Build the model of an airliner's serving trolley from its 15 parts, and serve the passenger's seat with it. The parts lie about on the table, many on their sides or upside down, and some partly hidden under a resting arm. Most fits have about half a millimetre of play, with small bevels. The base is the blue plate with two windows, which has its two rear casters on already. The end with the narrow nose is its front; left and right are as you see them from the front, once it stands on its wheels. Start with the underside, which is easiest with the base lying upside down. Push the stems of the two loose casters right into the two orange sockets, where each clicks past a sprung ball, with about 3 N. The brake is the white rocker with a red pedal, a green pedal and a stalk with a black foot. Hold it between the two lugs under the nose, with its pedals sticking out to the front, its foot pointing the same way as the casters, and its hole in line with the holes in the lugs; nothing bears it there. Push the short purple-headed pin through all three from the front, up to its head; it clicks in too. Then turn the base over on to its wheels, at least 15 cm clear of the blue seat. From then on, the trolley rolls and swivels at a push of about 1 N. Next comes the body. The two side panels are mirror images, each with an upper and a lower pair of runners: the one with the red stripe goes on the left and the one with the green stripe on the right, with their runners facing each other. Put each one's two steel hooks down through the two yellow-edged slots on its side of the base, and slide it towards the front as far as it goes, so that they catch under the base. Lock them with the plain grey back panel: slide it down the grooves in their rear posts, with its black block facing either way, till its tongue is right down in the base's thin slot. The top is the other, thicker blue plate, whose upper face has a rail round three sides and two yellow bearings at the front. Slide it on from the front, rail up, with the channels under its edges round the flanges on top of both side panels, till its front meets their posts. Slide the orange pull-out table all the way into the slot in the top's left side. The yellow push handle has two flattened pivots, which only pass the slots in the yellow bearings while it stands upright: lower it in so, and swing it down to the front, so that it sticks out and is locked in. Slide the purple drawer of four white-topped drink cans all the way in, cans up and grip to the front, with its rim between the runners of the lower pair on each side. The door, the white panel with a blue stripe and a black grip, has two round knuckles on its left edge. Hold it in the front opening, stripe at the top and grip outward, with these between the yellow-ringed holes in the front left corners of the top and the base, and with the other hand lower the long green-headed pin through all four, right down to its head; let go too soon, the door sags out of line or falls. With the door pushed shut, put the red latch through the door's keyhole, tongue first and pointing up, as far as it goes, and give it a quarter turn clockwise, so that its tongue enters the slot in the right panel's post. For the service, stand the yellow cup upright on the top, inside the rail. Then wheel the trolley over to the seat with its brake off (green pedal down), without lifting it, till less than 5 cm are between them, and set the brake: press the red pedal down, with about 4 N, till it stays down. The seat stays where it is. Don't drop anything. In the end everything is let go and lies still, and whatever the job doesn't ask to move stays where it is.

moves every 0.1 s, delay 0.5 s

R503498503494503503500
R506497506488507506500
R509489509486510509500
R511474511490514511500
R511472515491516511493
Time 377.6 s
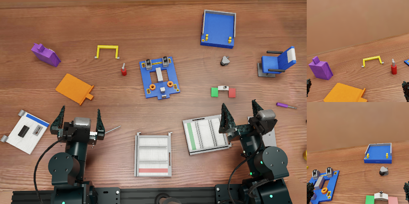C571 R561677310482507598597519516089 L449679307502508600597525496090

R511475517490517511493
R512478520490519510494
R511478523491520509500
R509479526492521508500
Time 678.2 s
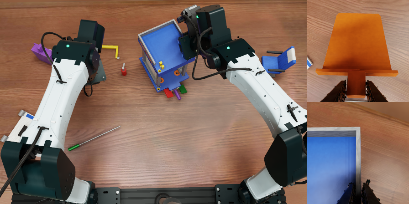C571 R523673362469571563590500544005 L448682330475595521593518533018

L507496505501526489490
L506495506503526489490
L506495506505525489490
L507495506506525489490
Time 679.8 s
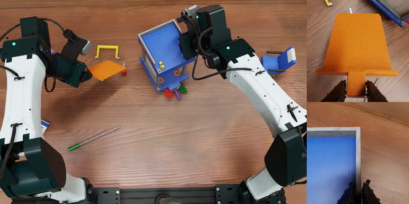C571 R523673362469571563590500544005 L452677332544587523581473448018

L509499500522516490490
L509497500523515490490
L509496500524514491490
L510495499525513492490
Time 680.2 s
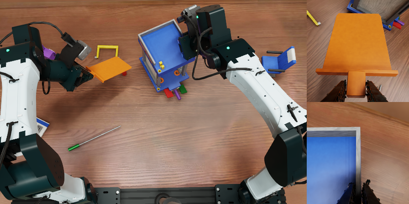C571 R523673362469571563590500544005 L454677332558577527567474431018

L512495500520510494490
L513494500514507496490
L513493501510505497490
L513494500507504498490
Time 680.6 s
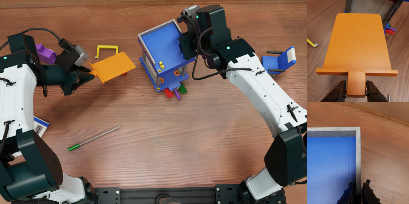C571 R523673362469571563590500544005 L455678333570564533554483418018

L514495500506503499490
L515496500506503499490
L513496498504502499490
L510495496502502499490
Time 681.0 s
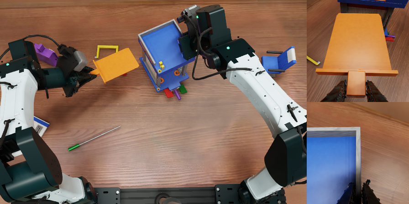C571 R523673362469571563590500544005 L457678334576553537547494412018

L508494496
L507494497
L507494497
L506494497
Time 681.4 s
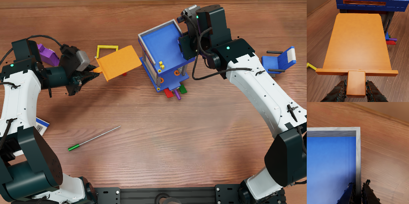C571 R523673362469571563590500544005 L459678336578550538545497411018

L505495497
L503497497
L502500498
hold
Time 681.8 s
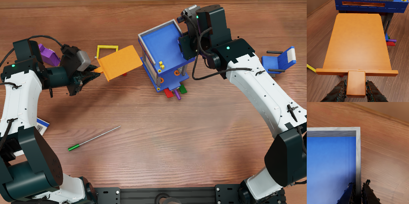C571 R523673362469571563590500544005 L459678335578550538545497411018

hold
hold
hold
L503500502501499501490
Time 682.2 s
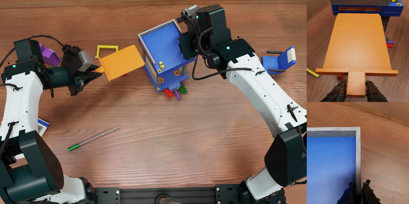C571 R523673362469571563590500544005 L461676335579549538544499410018

L506500503
L507499502
L504500501499499501490
L504501502
L505502503
L503502503
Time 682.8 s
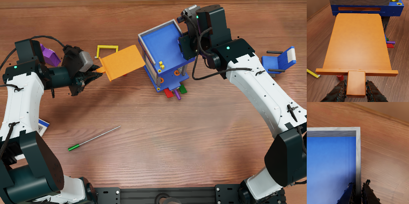C571 R523673362469571563590500544005 L461676335579549538544500410018

L500503502498498502490
L498503501499498502490
L498503501
L498502501
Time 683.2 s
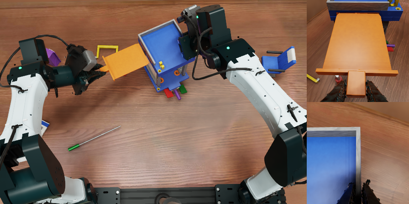C571 R523673362469571563590500544005 L464676336579548538543501410018

L497502501
L498502501
L498501501
hold
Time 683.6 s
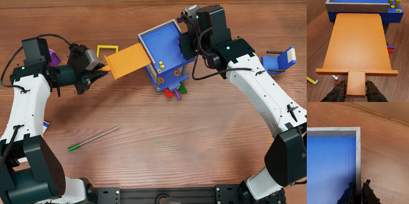C571 R523673362469571563590500544005 L465676336579548538544500410018

hold
hold
hold
L500499500
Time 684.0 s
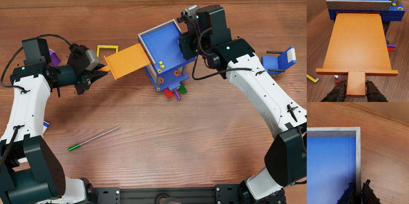C571 R523673362469571563590500544005 L465676336578549539545500411018

L501499501
hold
L502499501
L502499501
L503500501
L503500501
L503500501
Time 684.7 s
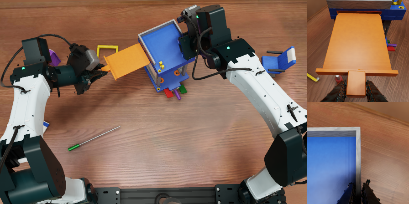C571 R523673362469571563590500544005 L465676336578550539545500411018

L503500500
L502500500
L502500500
L503501500
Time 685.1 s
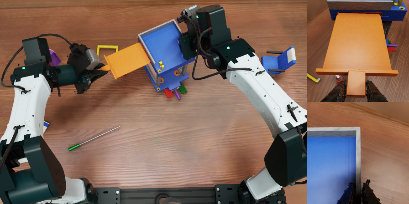C571 R523673362469571563590500544005 L465676337577549539545501411018

L503501501
L503501500
L503500500
L503500500
